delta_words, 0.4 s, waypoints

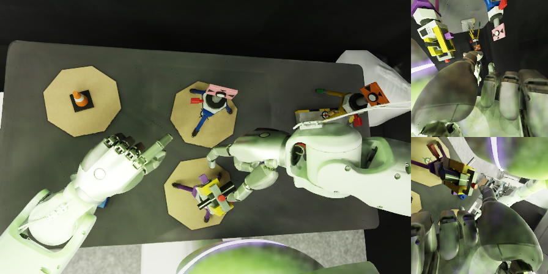R 151 561 5, -28 80 -52, 34 -43 -84, 68, tips -59 -50 202, -58 -131 201, -29 -73 101, -9 -77 96, 11 -85 87. L 19 554 71, 68 50 53, 15 -81 57, 30, tips -45 77 196, -45 115 195, -23 80 98, -2 81 92, 15 86 84. Camera 857, 19 97 16, 98 -19 0

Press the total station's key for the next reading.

R left 6 near 1 tipaway 1 open 2t500499500i500501500 L right 0 tipaway 0 open 2t500501500i500499500r500500500
